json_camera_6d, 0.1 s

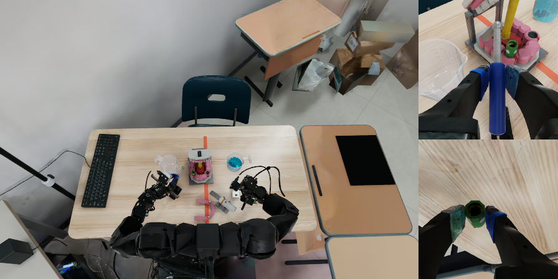R 200 293 1260, 17 52 84, 47 -79 40, 19. L -156 178 1235, 57 -42 71, 78 56 -30, 16. Camera 1295, 1 -49 -87
{"right": {"position": [0.200, 0.293, 1.260], "rotation": [-0.869, -0.321, 0.378, 0.465, -0.790, 0.399], "gripper": 0.019}, "left": {"position": [-0.156, 0.178, 1.235], "rotation": [0.269, -0.718, -0.642, 0.777, 0.556, -0.297], "gripper": 0.016}}

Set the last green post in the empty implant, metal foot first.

{"right": {"position": [0.175, 0.272, 1.258], "rotation": [-0.871, -0.419, 0.258, 0.490, -0.781, 0.387], "gripper": 0.000}, "left": {"position": [-0.157, 0.179, 1.236], "rotation": [0.269, -0.719, -0.640, 0.779, 0.554, -0.295], "gripper": 0.000}}
